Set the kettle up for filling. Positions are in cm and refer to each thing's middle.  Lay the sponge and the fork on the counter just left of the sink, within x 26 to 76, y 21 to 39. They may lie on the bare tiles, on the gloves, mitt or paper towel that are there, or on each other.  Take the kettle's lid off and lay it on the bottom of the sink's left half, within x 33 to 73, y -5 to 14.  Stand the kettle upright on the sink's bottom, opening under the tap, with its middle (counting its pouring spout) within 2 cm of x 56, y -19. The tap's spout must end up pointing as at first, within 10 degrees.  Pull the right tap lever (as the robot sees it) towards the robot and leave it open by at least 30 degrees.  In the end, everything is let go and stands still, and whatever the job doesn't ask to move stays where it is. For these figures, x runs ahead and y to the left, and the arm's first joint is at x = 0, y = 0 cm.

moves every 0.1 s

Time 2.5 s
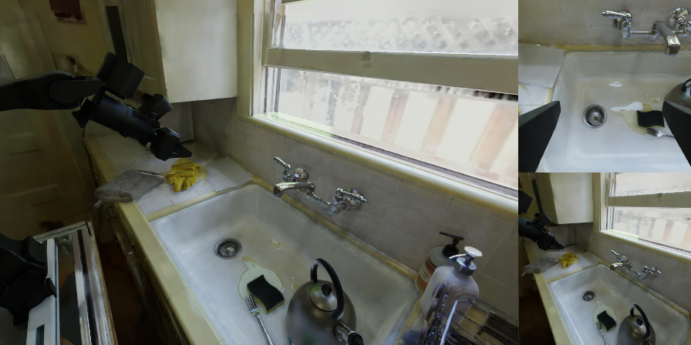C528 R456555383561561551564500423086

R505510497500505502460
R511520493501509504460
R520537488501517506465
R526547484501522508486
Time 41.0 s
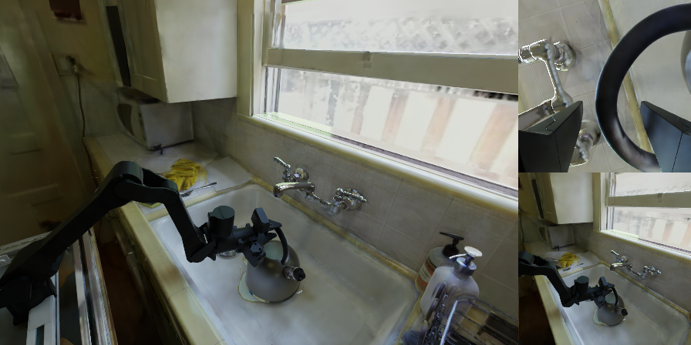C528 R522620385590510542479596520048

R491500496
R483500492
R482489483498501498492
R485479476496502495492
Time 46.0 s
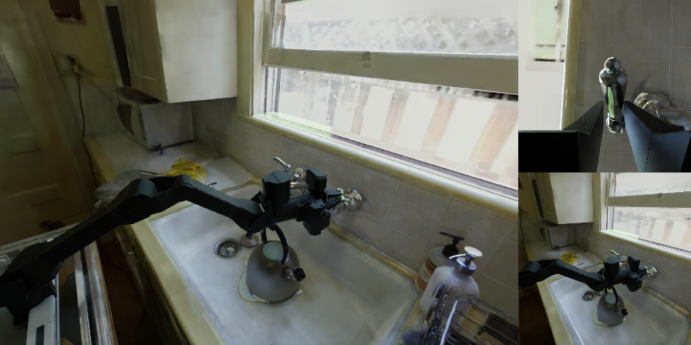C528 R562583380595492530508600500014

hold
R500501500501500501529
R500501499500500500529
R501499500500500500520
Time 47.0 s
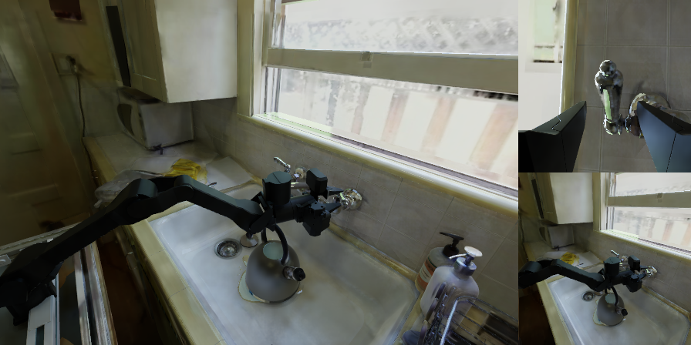C528 R561584379595493530507600501042

R485501496
R473504492
R465504489
R464505490
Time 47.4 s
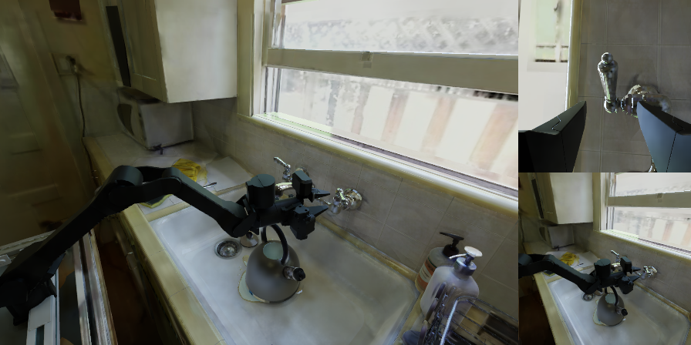C528 R550584376595493530507600501042

R466504491
R476503492
R485502495
R494500498
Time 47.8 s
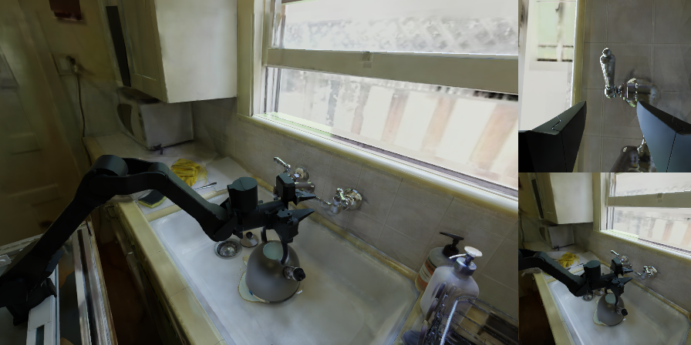C528 R542585373595492530508600501042

R498501500
hold
hold
hold
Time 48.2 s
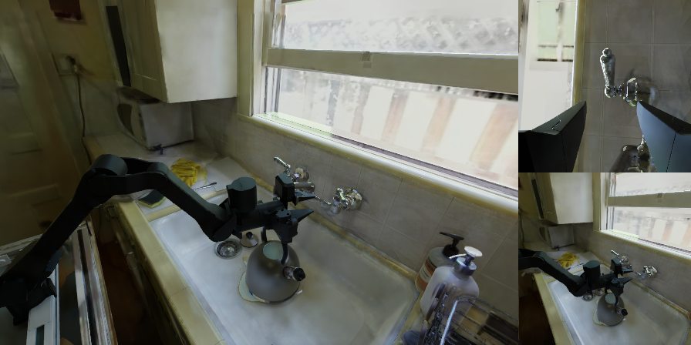C528 R542585373595492530508600501042

hold
hold
hold
hold
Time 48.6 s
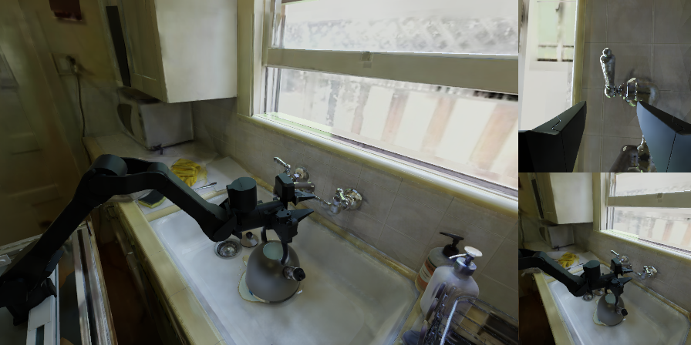C528 R542585373595492530508600501042

hold
hold
hold
hold
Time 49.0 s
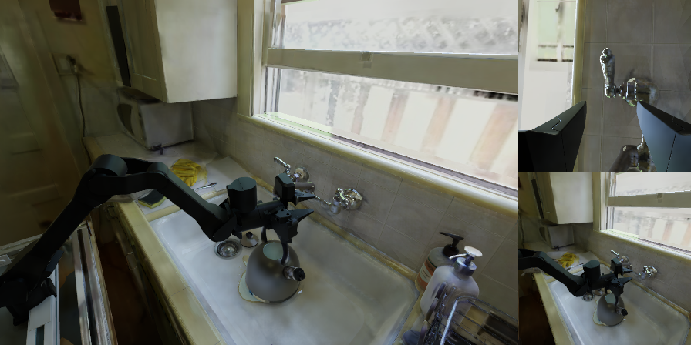C528 R542585373595492530508600501042

done
